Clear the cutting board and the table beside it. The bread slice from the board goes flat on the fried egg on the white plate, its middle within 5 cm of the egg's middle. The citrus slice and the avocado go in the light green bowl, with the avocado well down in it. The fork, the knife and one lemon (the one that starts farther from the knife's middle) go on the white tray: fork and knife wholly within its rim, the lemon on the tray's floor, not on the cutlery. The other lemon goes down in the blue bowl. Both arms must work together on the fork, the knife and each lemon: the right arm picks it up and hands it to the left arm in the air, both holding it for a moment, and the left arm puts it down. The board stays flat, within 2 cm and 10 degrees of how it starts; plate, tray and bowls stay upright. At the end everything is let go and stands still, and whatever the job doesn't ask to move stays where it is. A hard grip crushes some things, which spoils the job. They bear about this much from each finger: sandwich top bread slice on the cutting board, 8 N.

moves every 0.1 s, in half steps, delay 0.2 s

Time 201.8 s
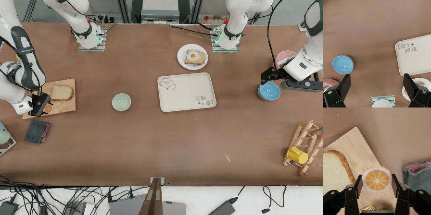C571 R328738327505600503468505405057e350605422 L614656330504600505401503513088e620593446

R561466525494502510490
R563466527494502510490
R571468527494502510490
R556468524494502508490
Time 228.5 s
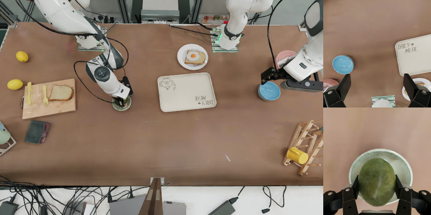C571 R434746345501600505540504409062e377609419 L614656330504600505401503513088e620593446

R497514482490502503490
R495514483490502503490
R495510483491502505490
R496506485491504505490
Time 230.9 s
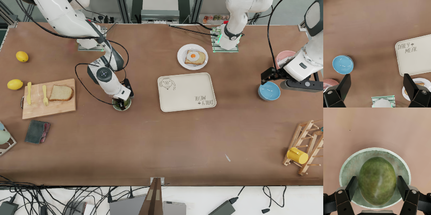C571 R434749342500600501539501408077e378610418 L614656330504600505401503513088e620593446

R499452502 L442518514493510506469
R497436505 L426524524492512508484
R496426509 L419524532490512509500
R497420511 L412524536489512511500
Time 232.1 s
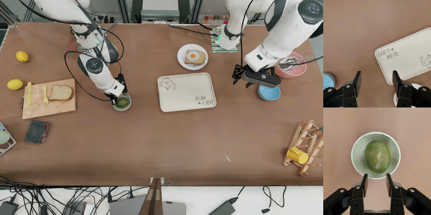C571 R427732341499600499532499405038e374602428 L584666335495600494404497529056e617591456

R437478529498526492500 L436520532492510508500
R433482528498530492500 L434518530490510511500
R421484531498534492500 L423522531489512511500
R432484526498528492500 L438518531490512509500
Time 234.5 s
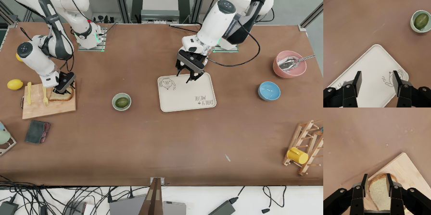C571 R357732356505600495452498412038e360592450 L521684351469592475421490561056e610591459

R438484516494528493500 L435526513494510508500
R436484515494530493500 L440524510494510508500
R426484516494534493500 L439524510492510508500
R439482512494528493500 L450520507493508506500
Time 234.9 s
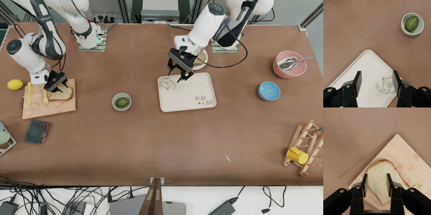C571 R345732358506600493440498420038e358591452 L511687354464589473425489565056e608592456

R437482513494530493500 L468516504497506503500
R435482513492532494500 L483512498
R425484514492534494500 L492506494
R441484512494528493500 L492502494
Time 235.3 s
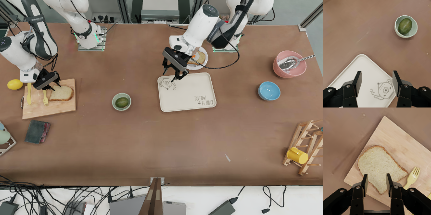C571 R333732361506599492429498429038e356591453 L505690356461588473428489568056e606593454

R439484510494528493500 L492502494
R434486509494530491500 L492502494
R423486508494534491500 L494502493
R438488502494528493500 L495504495
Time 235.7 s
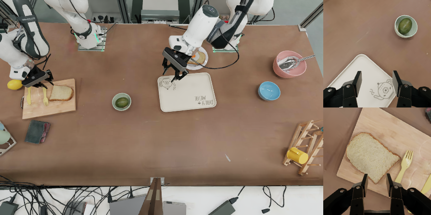C571 R321732364506599490420498440038e354591453 L505690356461588473428489568056e606593454

R433494497494532493500 L495504497
R430504494494538493500 L496502499
R437508490494534493500
R441524489495526495500
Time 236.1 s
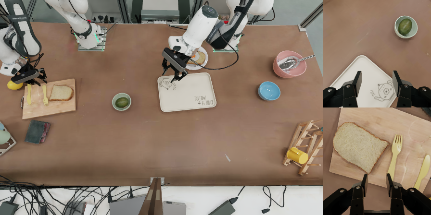C571 R311732367506599487412499453038e352591454 L504690355460588473428489569056e606593453

R449536487495518495500
R457540485497512497500
R466532482497506497500
R476530480
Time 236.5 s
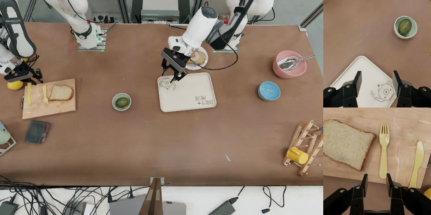C571 R303735369506599485406500465038e350592451 L504690355460588473428489569056e605593453

R484526477
R488524478
R490522480
R492520479
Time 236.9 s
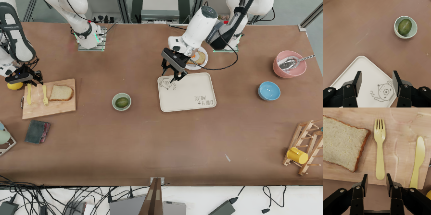C571 R300740369506599486405501468038e347594445 L504690355460588473428489569056e605593453

R492518479
R494518477
R496516476
R496512476
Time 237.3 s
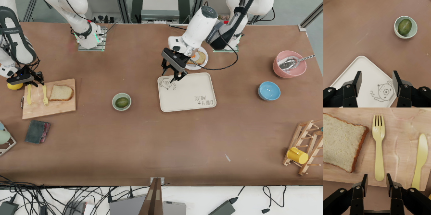C571 R299743370506599486405501468038e346595442 L504690355460588473428489569056e605593453

R496506476
R496502478
R496498478
R496498478
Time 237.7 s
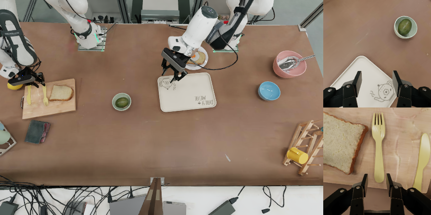C571 R299745370506599486405501468038e346596440 L504690355460588473428489569056e605593453

R496498478
R497498482
R497500488
R498502494
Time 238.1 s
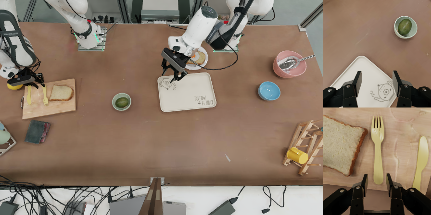C571 R299745368506599484405501467038e346596440 L504690355460588473428489569056e605593453

hold
hold
hold
hold
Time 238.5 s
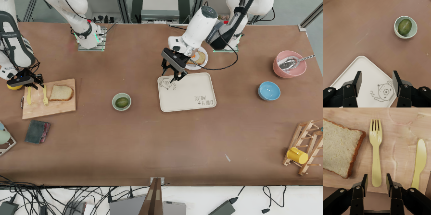C571 R298745367507598484406501467038e345597439 L504690355460588473428489569056e605593453

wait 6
R502512501
R502526501
R501526502
R499536502
R496538501
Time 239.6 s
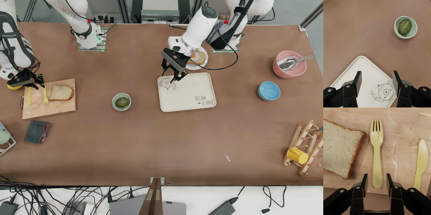C571 R299746367507598483406502467038e345597438 L504690355460588473428489569056e605593453

R494536500
R493532498
R493528496
R493524496
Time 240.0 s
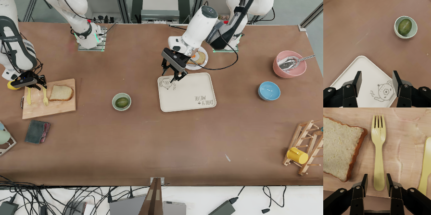C571 R300750367508598484406502467038e344598435 L504690355460588473428489569056e606593453

R493520496
R493518496
R493516496
R493514496
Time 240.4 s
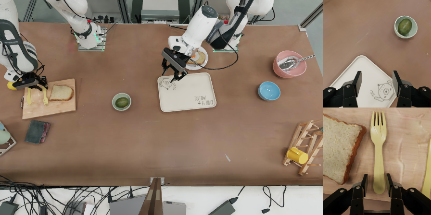C571 R300753367508598484406502467038e342600433 L504690355460588473428489569056e606593453

R493514498
R493512498
R495512497
R495510497
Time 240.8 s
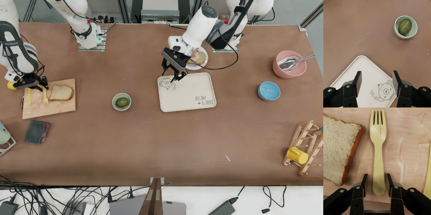C571 R299754367508598484406502467038e342600432 L504690355460588473428489569056e606593453

R495508495
R493508496
R493506498
R495506497
R498506499
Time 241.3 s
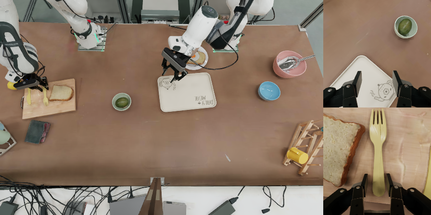C571 R299755367507598484406501467038e342601432 L504690355460588473428489569056e606593453

R498506501
R499506502
R501506502
R501506502
R501506502
R501506502
R501506502
R501506502
R501506502
R501502502
R501498502
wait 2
R501498502502500499462
R501498502502500499462
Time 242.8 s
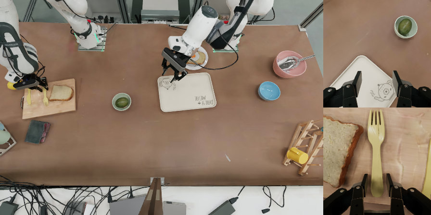C571 R299755367507598483406501467038e341601431 L504690355460588473428489569056e606593453

R501498502502500499462
R501500504502500499477
R501500504502500499477
R501500504502500499477
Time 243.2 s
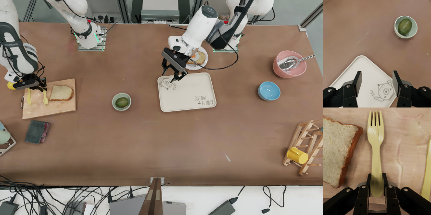C571 R299755366507598483406501467023e341601432 L504690355460588473428489569056e606593453

R501500504
R501500504
R501500504
R501500504
R501500504
R501500504
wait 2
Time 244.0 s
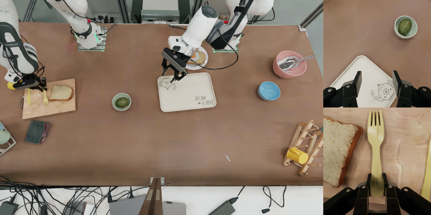C571 R299755366507598484406501467023e342601431 L504690355460588473428489569056e606593453

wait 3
R501476504 L488502503499502502500
R501454504 L475504509497506503500
R505424503 L460504515493508506500
R511394495 L451508517491510506500
R516396490492500502490 L458510513493508506500
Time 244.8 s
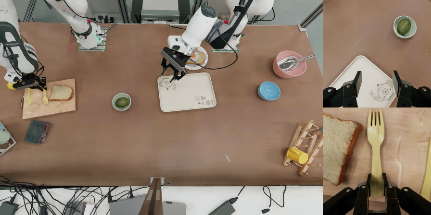C571 R298754368507599486406502467023e342600433 L503690356460587473429489569056e605593453

R537390490490496501490 L448516516493510506500
R552392494492490500490 L436518517492512508500
R572402497492476500490 L425522520490514511500
R584410496492462500490 L417524522490514511500
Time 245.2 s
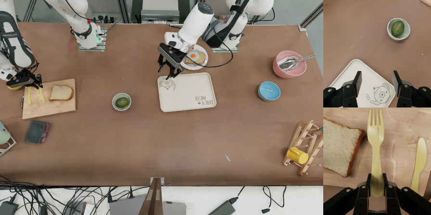C571 R299744367507599487406502467023e345596440 L498689359457586471432490573056e605593453

R596424497492454500490 L417526522490514511500
R602436495492450502490 L419524522490514511500
R584450496490458503490 L433520514494510508500
R585456494490458503490 L435518511494510508500
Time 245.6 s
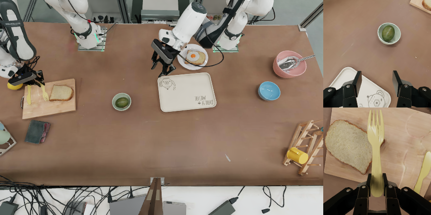C571 R309735367510599489412504452023e350593449 L488691364452582470438492578056e602594451

R590458495490454503490 L432514510494510510500
R578460496492460502490 L438512506494508510500
R585456494492458500490 L432514508494508510500
R590454495490454501490 L428516511494510510500
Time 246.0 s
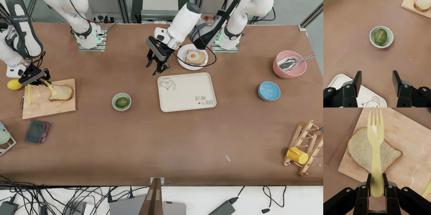C571 R321732366513599491423504436023e353591454 L481692368448580470442493581056e600596449

R579456493490460501490 L436516507494508508500
R585456494490458501490 L431518506494508508500
R590454495490456501490 L429518506494510508500
R578458496490460501490 L435516505494508508500
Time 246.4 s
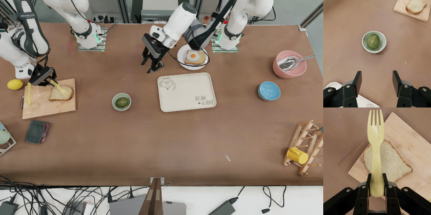C571 R333730366515599494437504423023e356590456 L474693371444577470446494584056e597597447

R583456494490458501490 L431518506494510510500
R588456495490454501490 L429518506492510510500
R578458496490460501490 L437518504494508508500
R583458494490458501490 L434518507492508508500
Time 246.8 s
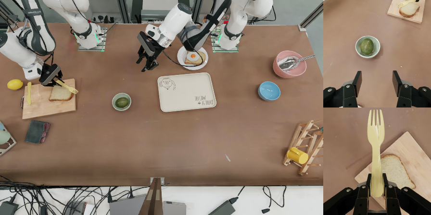C571 R345728365516599496452505412023e357590459 L466693374440575470450495587056e593599445

R588456495492456500490 L430518508492510508500
R577458494492460500490 L436516507494508508500
R582456490492458500490 L433520505494508508500
R588454487489454499490 L431522504492510508500
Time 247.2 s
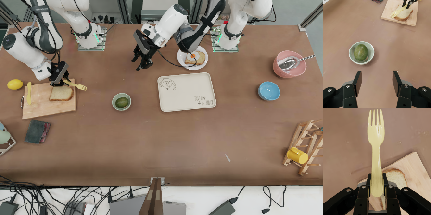C571 R356726365517599500470505405023e359590461 L459694377437572471455496589056e589602443

R577454486489460499490 L436522502492508508500
R583454484491458498490 L436526501492510508500
R589452485491454498490 L435528499492510508500
R578456483491460498490 L443526495492508508500
